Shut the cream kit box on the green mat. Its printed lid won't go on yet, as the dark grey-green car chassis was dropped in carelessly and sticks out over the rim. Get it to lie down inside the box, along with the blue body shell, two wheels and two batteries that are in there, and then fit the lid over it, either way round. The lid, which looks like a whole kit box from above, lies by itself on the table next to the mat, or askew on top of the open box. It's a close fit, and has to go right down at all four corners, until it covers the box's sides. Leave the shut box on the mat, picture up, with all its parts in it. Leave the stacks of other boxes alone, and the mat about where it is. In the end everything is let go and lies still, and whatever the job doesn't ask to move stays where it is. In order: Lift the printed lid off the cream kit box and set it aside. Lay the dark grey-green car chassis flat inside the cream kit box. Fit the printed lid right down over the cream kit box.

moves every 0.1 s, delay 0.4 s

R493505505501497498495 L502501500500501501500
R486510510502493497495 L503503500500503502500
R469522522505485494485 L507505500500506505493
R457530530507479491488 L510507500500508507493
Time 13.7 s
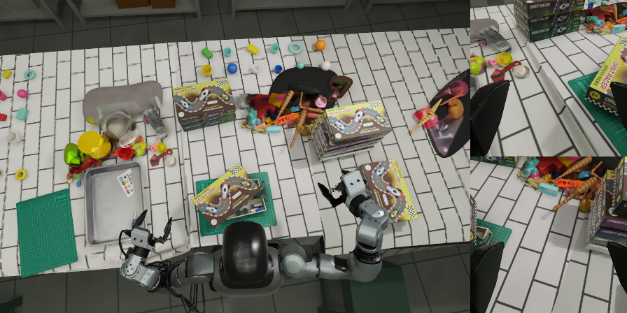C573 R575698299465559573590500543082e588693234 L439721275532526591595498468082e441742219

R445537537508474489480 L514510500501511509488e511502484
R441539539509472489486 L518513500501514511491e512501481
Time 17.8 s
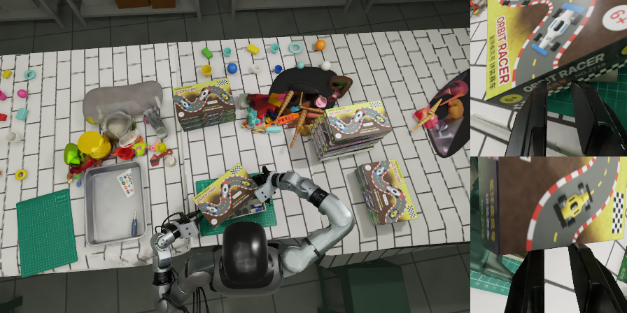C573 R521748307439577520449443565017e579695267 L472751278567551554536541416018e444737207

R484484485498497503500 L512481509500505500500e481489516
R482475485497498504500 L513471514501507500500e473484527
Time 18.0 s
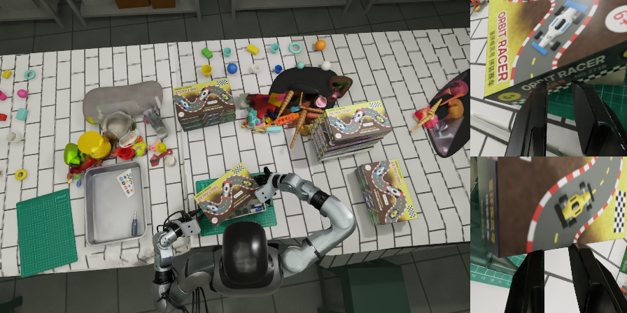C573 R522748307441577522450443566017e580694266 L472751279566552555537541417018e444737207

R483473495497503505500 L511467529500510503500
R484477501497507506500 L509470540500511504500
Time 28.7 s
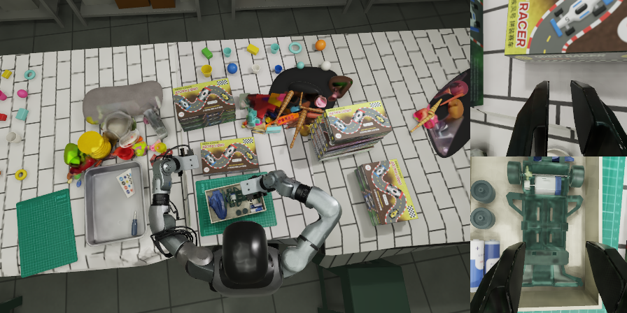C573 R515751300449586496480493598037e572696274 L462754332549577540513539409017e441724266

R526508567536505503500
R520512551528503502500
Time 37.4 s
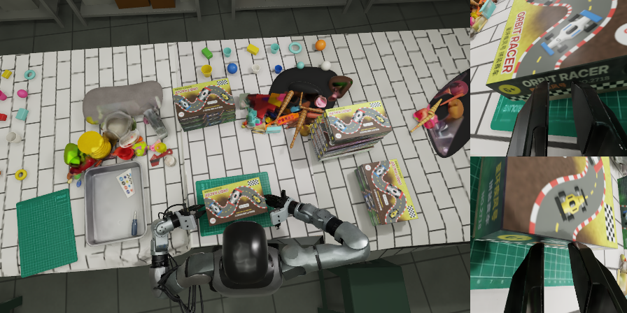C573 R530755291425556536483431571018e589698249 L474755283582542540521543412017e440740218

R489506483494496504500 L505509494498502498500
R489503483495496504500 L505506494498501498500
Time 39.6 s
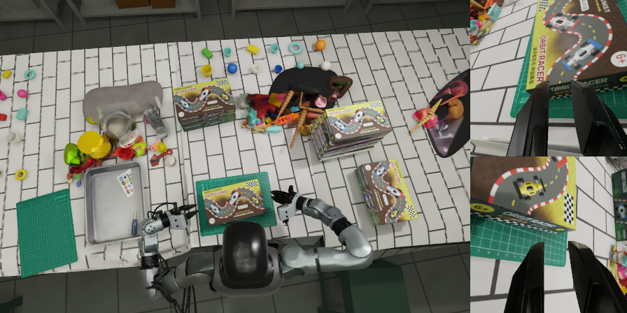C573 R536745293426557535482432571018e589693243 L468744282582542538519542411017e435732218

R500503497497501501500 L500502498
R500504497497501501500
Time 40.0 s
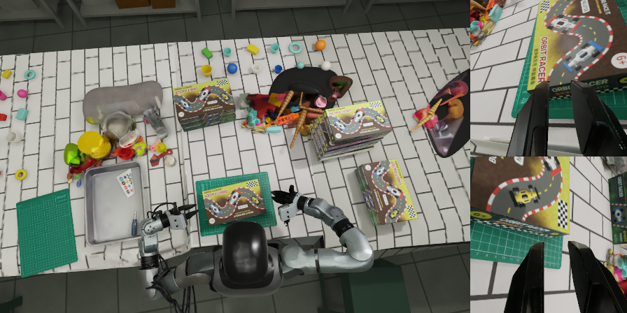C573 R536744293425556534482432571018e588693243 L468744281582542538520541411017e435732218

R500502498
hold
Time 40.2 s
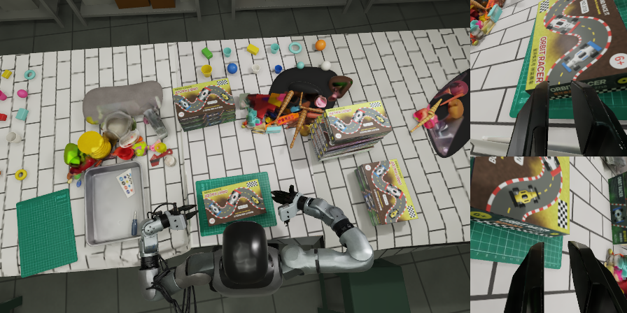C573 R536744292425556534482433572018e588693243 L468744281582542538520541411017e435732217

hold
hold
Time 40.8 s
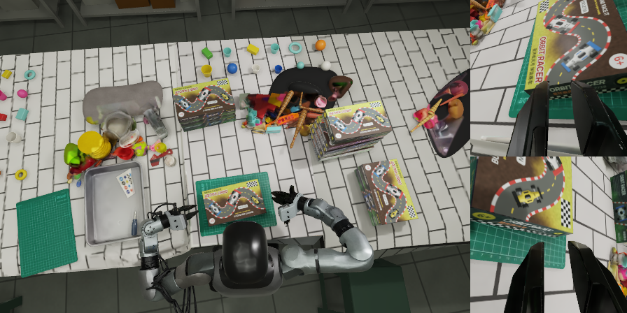C573 R536744292425557534483434573018e589693243 L468744281583542538521540411017e435732217

hold
hold
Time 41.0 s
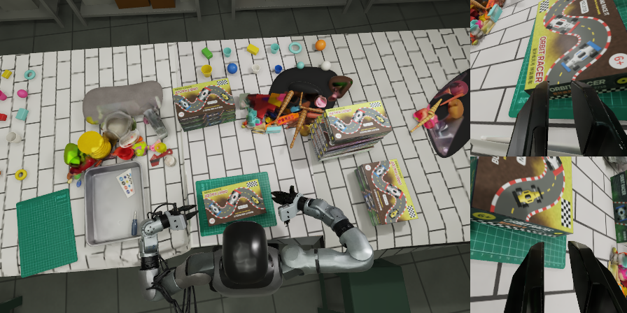C573 R536744292425557534483434573018e589693243 L468744281583542538521540411017e435732217

hold
hold
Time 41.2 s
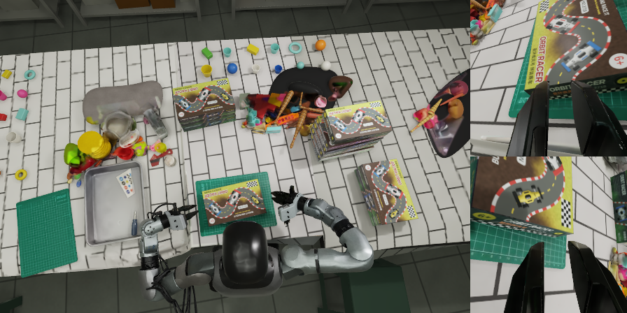C573 R536744292425557534483434573018e589693243 L468744281583542538521540411017e435732217

hold
hold
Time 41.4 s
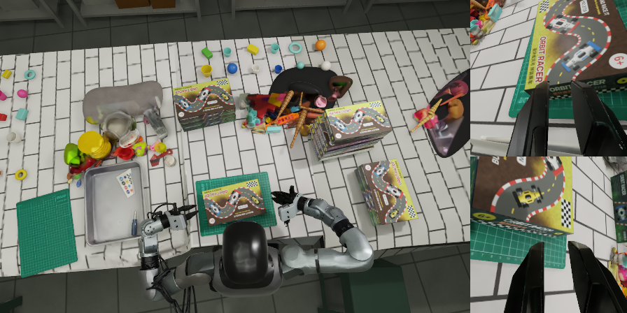C573 R536744292425557534483434573018e589693243 L468744281583542538521540411017e435732217

hold
hold
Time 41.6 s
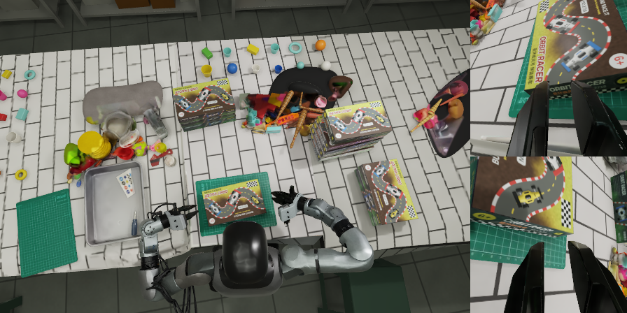C573 R536744292425557534483434573018e589693243 L468744281583542538521540411017e435732217

done
